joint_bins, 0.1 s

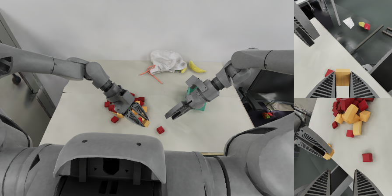R joints 38 -59 -146 -96 107 -52 40, 395 -155 175, -16 66 -73, 40 -63 -66, 51. L joints -19 48 133 -103 -41 -16 -41, 381 -26 137, -22 -66 -71, -83 52 -22, 30. Camera -86 -37 821, 67 0 -74, 4 -100 3

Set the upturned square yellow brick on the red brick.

124 128 129 130 131 129 130 110 130 132 128 130 125 123 127 0
